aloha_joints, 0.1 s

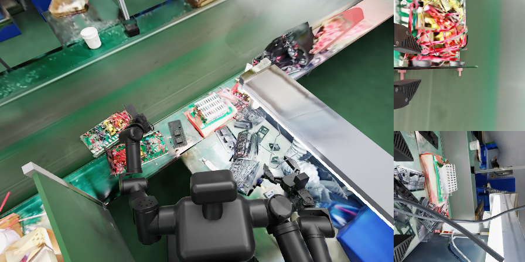R joints 88 -7 -53 -159 -52 -2 26, 265 -334 235, 93 27 -26, 27 -96 -4, 108. L joints -42 23 -6 -75 66 53 63, 678 397 69, 55 40 -73, 58 -81 0, 44. Camera -132 48 1278, 49 -2 -87, -9 -100 -2
[-0.739, 0.400, -0.104, -1.316, 1.147, 0.923, 1.103, 0.40, 1.544, -0.124, -0.920, -2.767, -0.903, -0.033, 0.446, 1.00]

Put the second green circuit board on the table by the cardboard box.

[-0.752, 0.400, -0.105, -1.295, 1.147, 0.926, 1.097, 0.41, 1.544, -0.124, -0.920, -2.767, -0.903, -0.033, 0.446, 1.00]
